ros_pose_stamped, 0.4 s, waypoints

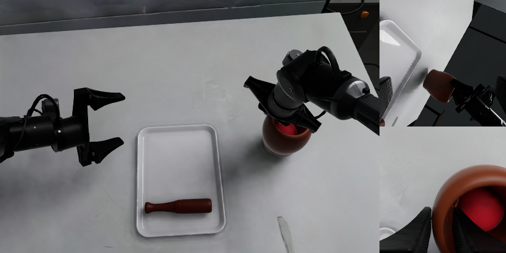R 356 -211 116, 26 -8 -96, -70 -70 -13, 20. L 373 124 140, 37 -84 -39, 48 -18 86, 99. Camera 17 23 745, 47 -7 -88, -14 -99 0
right_pose: {position: {x: 0.3562, y: -0.2106, z: 0.1163}, orientation: {x: -0.913, y: 0.384, z: -0.139, w: 0.014}}
right_gripper: {position: 0.0198}
left_pose: {position: {x: 0.3732, y: 0.1241, z: 0.1398}, orientation: {x: 0.769, y: 0.322, z: 0.012, w: 0.551}}
left_gripper: {position: 0.0993}

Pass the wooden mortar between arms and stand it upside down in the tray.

right_pose: {position: {x: 0.3596, y: -0.1544, z: 0.1551}, orientation: {x: -0.867, y: 0.399, z: -0.220, w: 0.203}}
right_gripper: {position: 0.0000}
left_pose: {position: {x: 0.3731, y: 0.1241, z: 0.1398}, orientation: {x: 0.770, y: 0.322, z: 0.012, w: 0.551}}
left_gripper: {position: 0.0998}
